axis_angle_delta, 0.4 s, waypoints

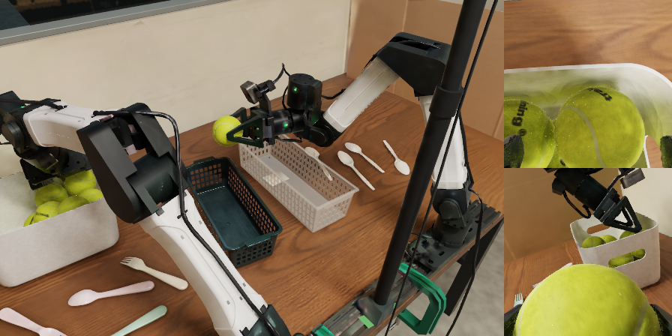R 399 40 217, 27 96 1, 93 -26 -26, 65. L 570 338 145, 57 -28 -78, -24 -96 17, 77. Camera -193 437 655, 63 -49 -60, -61 -79 1

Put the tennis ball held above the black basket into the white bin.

right position: 0.0 0.0 0.0; gripper: 2.3
left position: -3.7 0.8 4.2; rotation: 0.94 0.17 0.31 12.3; gripper: 7.8
